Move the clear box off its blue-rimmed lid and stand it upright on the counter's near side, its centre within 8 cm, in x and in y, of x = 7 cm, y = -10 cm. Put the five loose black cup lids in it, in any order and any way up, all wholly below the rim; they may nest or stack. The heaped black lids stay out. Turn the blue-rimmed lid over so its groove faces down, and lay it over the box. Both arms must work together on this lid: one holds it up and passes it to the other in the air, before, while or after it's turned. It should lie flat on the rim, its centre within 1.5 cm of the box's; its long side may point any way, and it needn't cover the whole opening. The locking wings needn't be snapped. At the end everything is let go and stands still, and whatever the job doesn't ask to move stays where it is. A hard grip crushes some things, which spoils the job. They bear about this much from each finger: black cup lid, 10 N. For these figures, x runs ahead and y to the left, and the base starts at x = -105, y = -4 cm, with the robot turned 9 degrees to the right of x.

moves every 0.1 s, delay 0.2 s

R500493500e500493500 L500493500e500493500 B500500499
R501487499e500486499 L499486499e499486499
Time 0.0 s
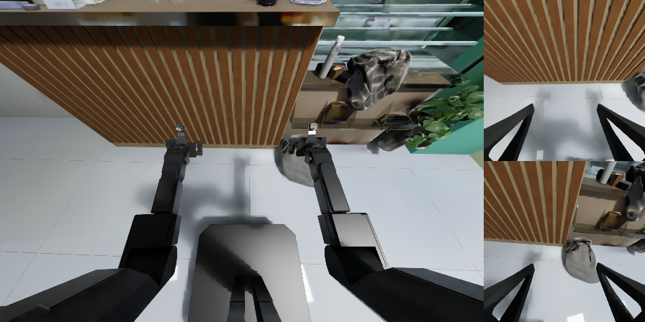C560 R570628354506550586599487501099e578608236 L435629353489552585599514504099e431607235

R501480499e500480499 L498479499e499479499
R501474499e500473499 L499473500e499473499
R501469499e500469499 L499468499e500468499
R501465499e500465499 L499464499e500464499
R501462499e500461499 L499461500e500461499
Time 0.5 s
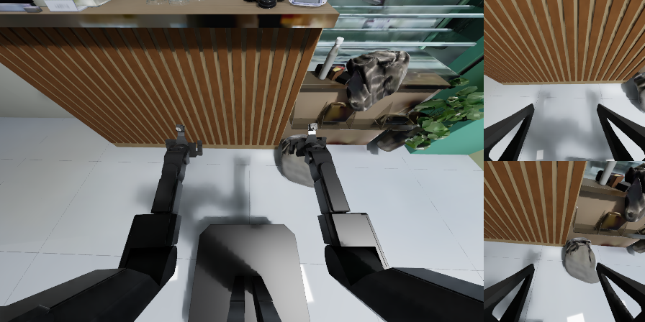C560 R570628354506551586599487501099e578608236 L435628353489552585599514504099e431607235

R500457500e500457499 L500456501e500457499
R500455501e500453499 L501455501e501453499
R500456501e499449499 L500454502e501449499
R500455501e498446499 L499454502e502446499
R500454502e497442498 L500454502e503442499
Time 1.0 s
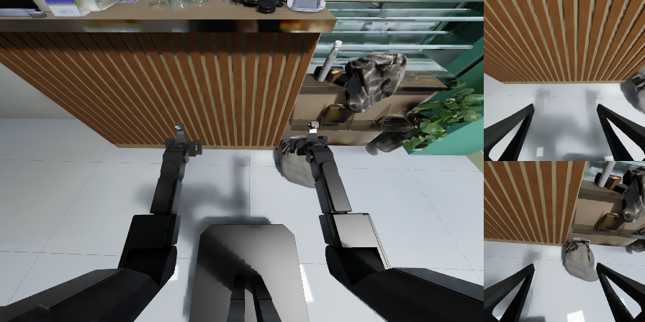C560 R568626352506552585599487501099e578608234 L434627351489553584599513505099e430608233

R500454502e495438498 L500453503e504438499
R500461502e494442497 L500459503e506442499
R501462501e494438496 L500458504e507438499
R501468500e494441496 L500464503e508441499
R501464501e493437496 L500460503e508437499
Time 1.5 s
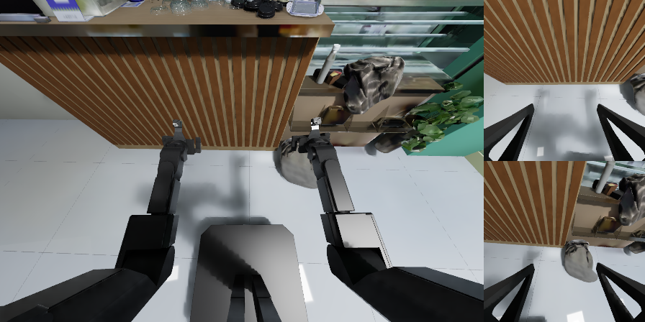C560 R569623354506552585599487501099e580608237 L435624353489554584599513505099e430608236

R500467500e493440496 L500464503e508440498
R500463501e493436496 L500460503e508436498
R500467501e493439496 L500464503e508439498
R500470501e493442496 L500467503e508442498
R501467500e492438496 L499464503e508438498
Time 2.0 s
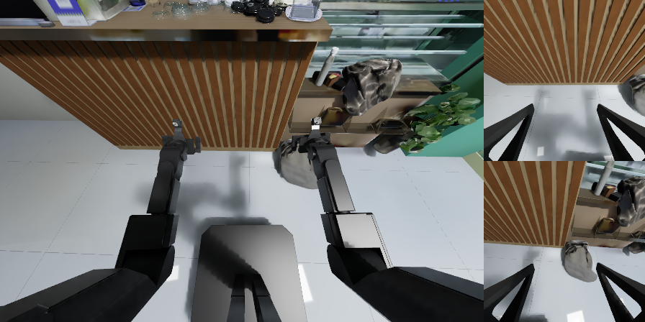C560 R568622349506552585599487501099e578608232 L433623347489554584599513505099e428607230

R501471500e492441496 L499468502e508441498
R501466500e492437496 L499464503e508437498
R501469500e492440496 L499467503e508440498
R501465501e492436496 L499463503e508436498
R501468501e492439496 L499466502e508439498
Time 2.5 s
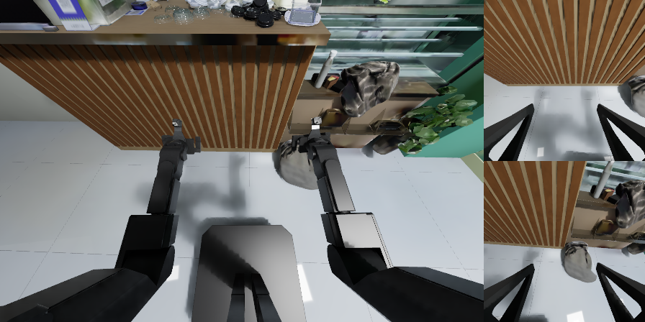C560 R571619351506551585599487500099e581605234 L437620350489553584599513504099e431605233

R501471501e492442496 L500469503e508442498
R501467500e492438496 L500465503e508438498
R502471500e492441496 L499469502e508441498
R501467500e492437496 L500464502e508437498
R502470500e492440496 L499467502e508440498
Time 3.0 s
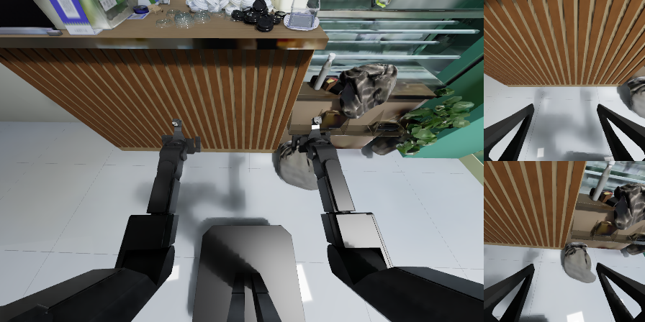C560 R567620347506551586599487500099e577607230 L432621346489553584599513504099e427606229

R501466500e492436496 L500463503e508436498
R501469500e492439496 L499466503e508439498
R501471501e492442496 L500469503e508442498
R501468500e492438496 L500465503e508438498
R501471500e492441496 L499468502e508441498
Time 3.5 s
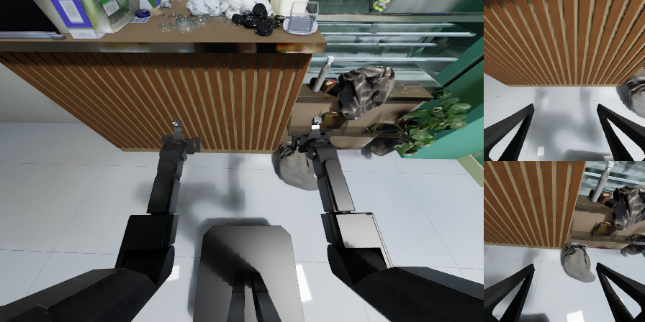C559 R572620352507551586599487500099e581607235 L437621352490553584599513504099e431606235

R501467500e492437496 L500464502e508437498
R501471500e492440496 L499467502e508440498
R501466500e492436496 L500463503e508436498
R501469500e492439496 L500466503e508439498
R501472501e492442496 L500469503e508442498
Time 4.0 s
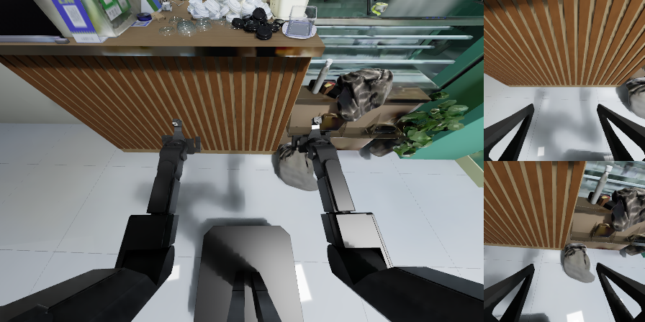C560 R569616352506551586599487501099e580603235 L435617350489553584599513505099e429602233

R501475500e492445496 L500472503e508445498
R502478500e492448496 L499475502e508448498
R501482499e492451496 L499479501e508451498
R501485498e493454496 L498482500e507454498
R501485498e493457496 L499482500e507457498
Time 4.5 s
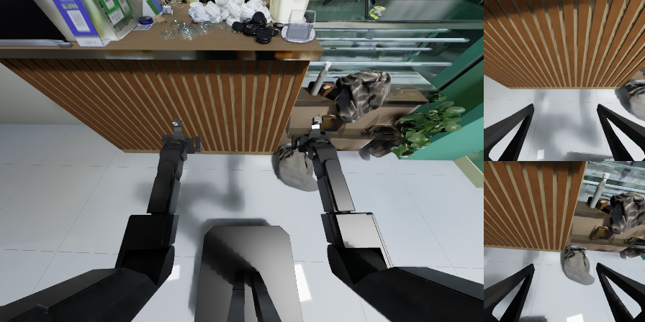C560 R572619353505550587599487502099e584606235 L438620350488552585599513505099e434605232

R500483499e493460497 L499482500e506460498
R500484499e493463497 L500482500e506463498
R498484499e493466497 L501483500e506466498
R498485499e494469497 L501484499e506469498
R500484499e496471498 L499483499e504471498
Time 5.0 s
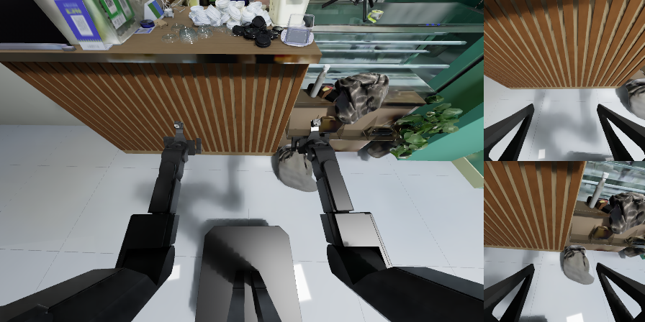C560 R567624352506550586599487501099e578607234 L433625350489552585599514504099e428607232

R501484499e498474498 L498483499e502474498
R500483499e499476499 L499483499e501476499
R499483500e499479499 L500484499e501479499
R499484500e499482500 L501485499e501482499
R499486501e499485500 L501488500e501485499
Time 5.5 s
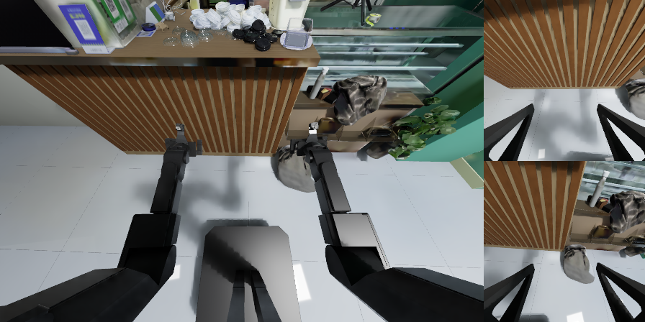C560 R573626354507551586599487499099e580606236 L438626355491552585599514502099e432606237

R499489501e499488500 L501491500e501488499
R499492501 L501494500
R499494501 L501496500
R498495501 L501497500
R499496501 L501498500
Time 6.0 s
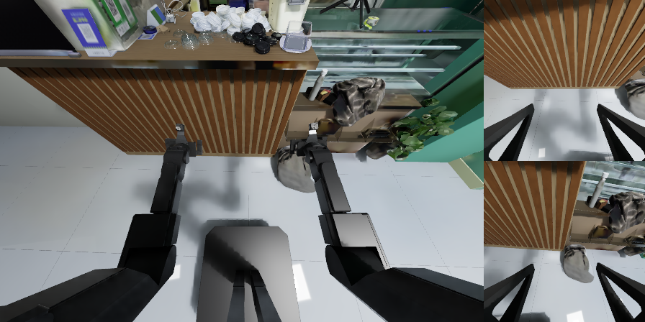C560 R569625353505551586599487501099e579605235 L434625351489553584599514505099e431604233

R499496502 L501498500
R499496502 L501498500
R499496501 L501498500
R499497501 L500498500
R499497501 L500498500
R499497501
R500497501 L500498500
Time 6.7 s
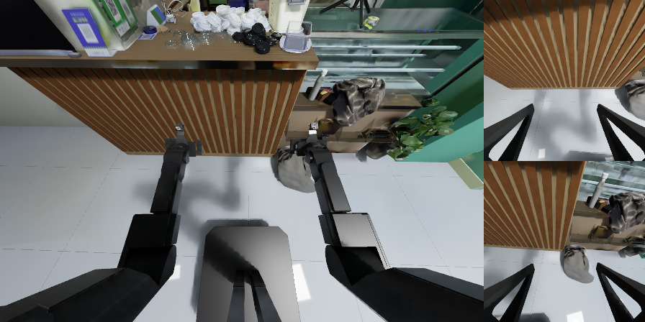C560 R569625353505551586599487501099e579605235 L434625351489552585599514505099e431604232

R500497501
R506487502498500500500 L502487495503500504500
R512477502495500501500 L505476491506499508500
R522458507495501501489 L509463484510500512494
R533445510495502500489 L515459480511501514494
R535440511496502500488 L517456478511500514493
R531443509496501500494 L517454479511500513500
R528446507495501501490 L517454480512501513493
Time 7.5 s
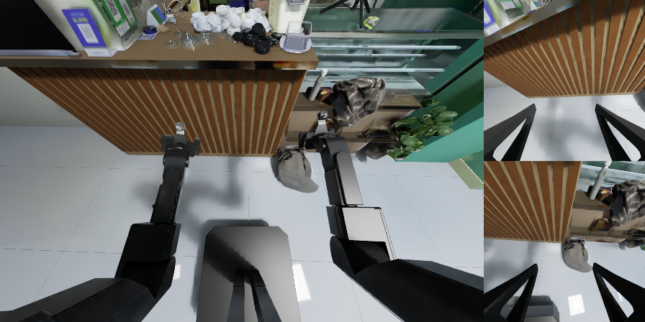C560 R575614353504564577600491503087e583602241 L434611346476537590594534511092e431605227

R530446506494501500494 L515454479512500514495
R529444505494501500490 L514457479511500514494
R529445505494502500494 L514456479511501513500
R527445504494502500490 L513456479511500514493
R526446503494501501493e566445521 L513455478511500514495
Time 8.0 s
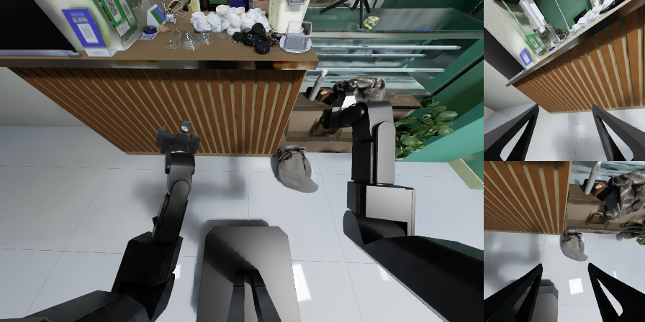C560 R586593354503576565600494503071e595593254 L440589337468511594581555521082e432605221

R526446501494501501490e599410513 L513456479511501513493
R536450495491500491494 L510456478511500515500
R528449496491500494490 L510457479511500515494
R514452497491499499493e543406509 L511456479511500514500
R523453495490501496490e533406504 L511455478511500514489
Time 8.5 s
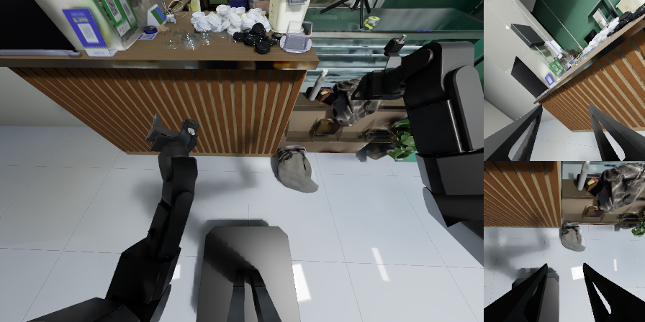C560 R597568354500585553600499501054e624561263 L445567328467483593563570535071e430604218

R531450495491503496494 L511455478511500514491
R529454496490504499490 L511456478511500515500
R528456496490504500493 L511456478511500515500
R525472498494504498500 L507470486507501508500
R521489499498505498500 L503486494503501502500
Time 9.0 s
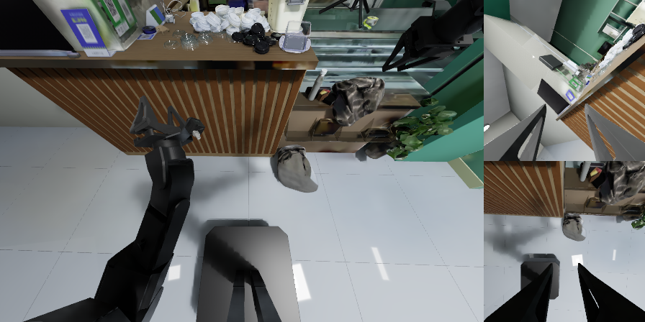C560 R601545352497593538600501505038e636523267 L449547318473458587541577549060e426603218

R511507497497503500500 L502495499
R509504497498503500500 L502496500
R509502498 L502496500
R508502498 L501496500
R508501498 L501496500
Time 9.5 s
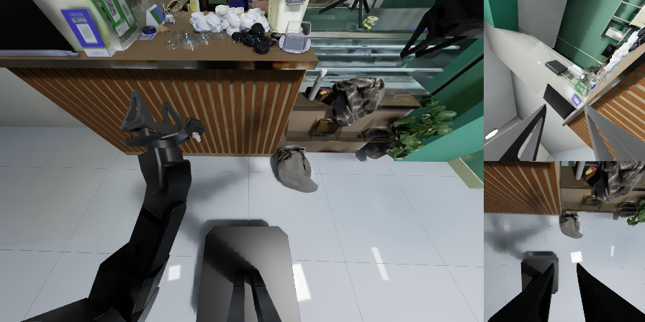C560 R604540352499593536600500503036e637512266 L450542315475454585538577552060e424602218

R506500498 L500496500
R503500499 L500496500
L500497499
L500498499
hold
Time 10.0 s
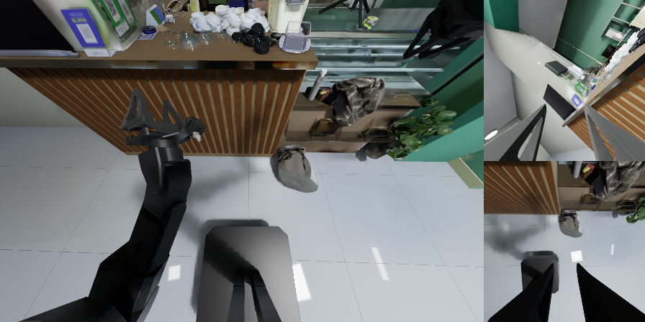C560 R606540352500594535600500501036e637512266 L451542316476454585538577552060e424602219

hold
B505502499
B509503499
B514504500
B518505500
B520506500
B520506500
B520507500
B520507500
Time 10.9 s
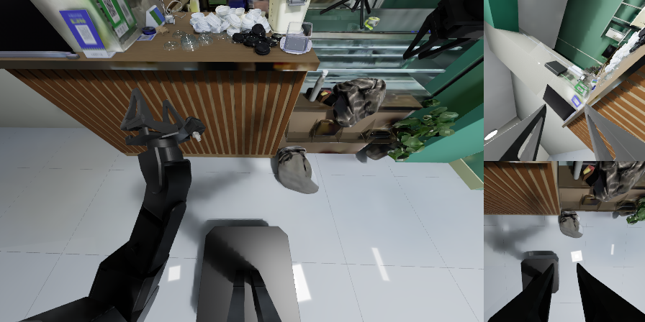C560 R608543350500594535600500500036e639514263 L453544315477454585538577552060e425604219

B520507499
B520506499
B520506500
B520506500
B520506500
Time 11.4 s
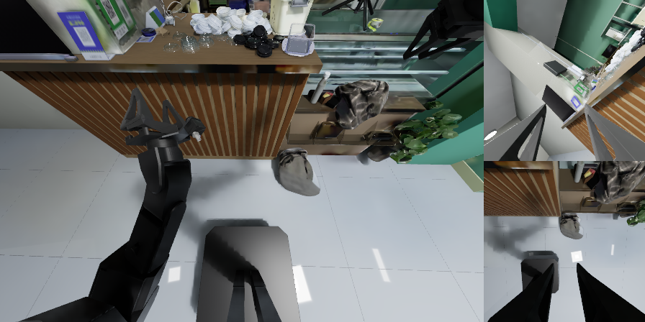C560 R607542349500594535600500501036e639514263 L452543313476454585537577552060e425604216

B520507500
B520507500
B520507499
B520506499
B520506500
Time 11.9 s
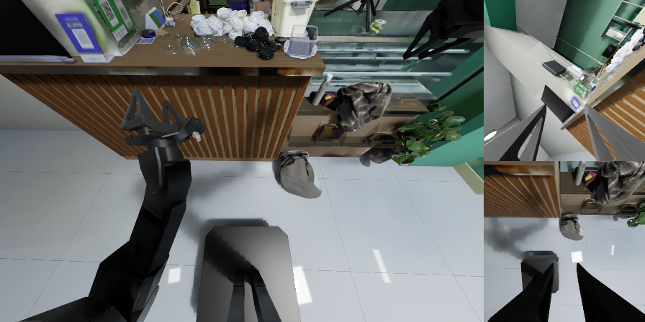C560 R608543352500594535600500500036e638515265 L452545317477454585538577552060e424605220

B520506500
B520506500
B520507500
B520507499
B520507500
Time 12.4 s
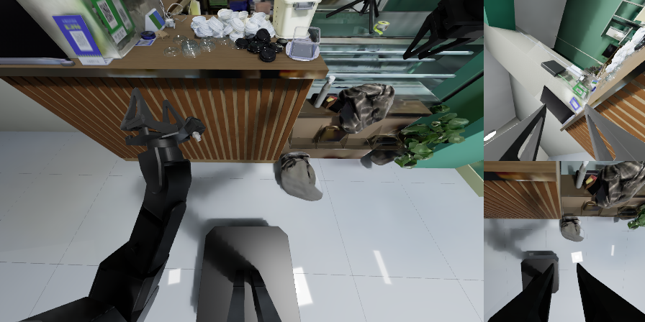C560 R604543351500594535600500500036e635515265 L449544316476454585538577552060e421605219

B520506500
B520506500
B520506499
B520506500
B520507500
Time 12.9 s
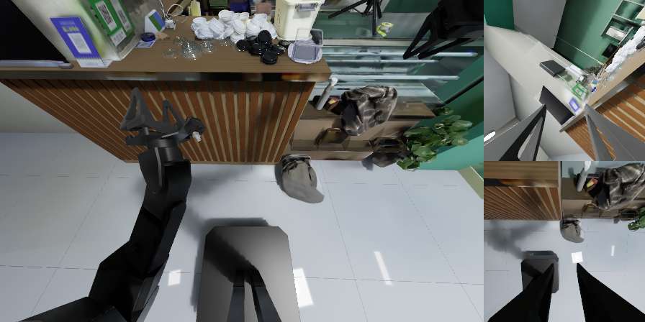C560 R607541352500594535600500501036e639513266 L452543316476454585537577552060e425603219

B520507500
B519507499
B519506499
B519506500
B520506500
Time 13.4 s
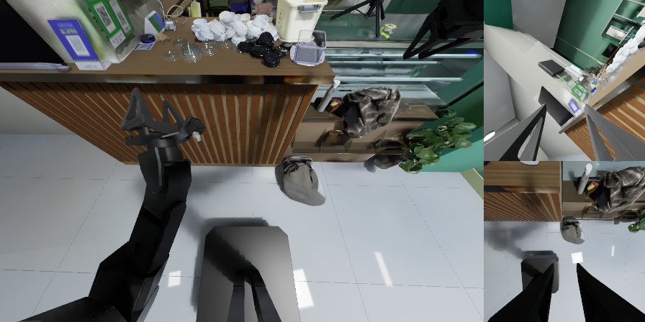C559 R610540351501594535600500498036e639512264 L453542318478454586539577551060e424602222

B520506499
B520507499
B520507500
B520507500
B520506499
